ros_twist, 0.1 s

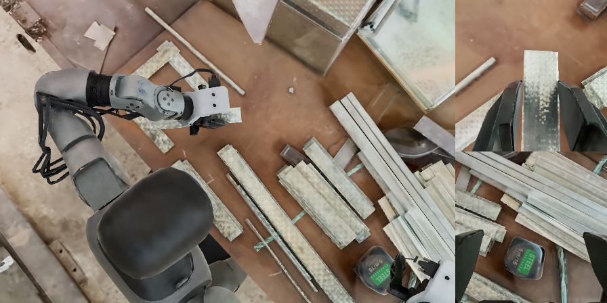R 323 -315 202, 59 27 -76, 37 -93 -4, 82. L 254 135 70, 56 -40 -73, -58 -81 1, 30. Camera 103 -61 1090, 11 13 -99, 77 -64 0

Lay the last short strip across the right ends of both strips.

right_twist: {linear: {x: -0.028, y: 0.053, z: -0.139}, angular: {x: -0.36, y: 1.01, z: 0.26}}
right_gripper: {position: 0.082}
left_twist: {linear: {x: 0.001, y: 0.101, z: -0.069}, angular: {x: 0.02, y: 0.02, z: 1.14}}
left_gripper: {position: 0.018}
